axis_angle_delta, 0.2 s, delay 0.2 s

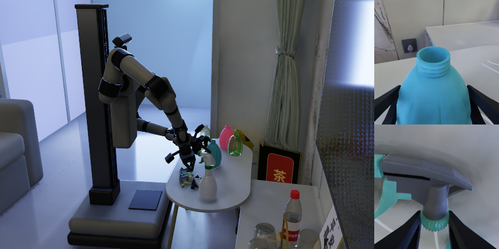R 332 -72 29, 24 10 -97, -34 94 1, 30. L 432 31 90, 91 -37 -19, -37 -93 0, 73. Camera 501 -1749 876, -10 93 -34, 99 11 0

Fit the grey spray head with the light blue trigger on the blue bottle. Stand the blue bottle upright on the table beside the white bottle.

right position: 0.5 0.1 9.2; rotation: 0.27 0.50 -0.82 16.0; gripper: 1.8
left position: 0.0 0.0 6.0; rotation: -0.03 -0.13 -0.99 4.7; gripper: 5.8
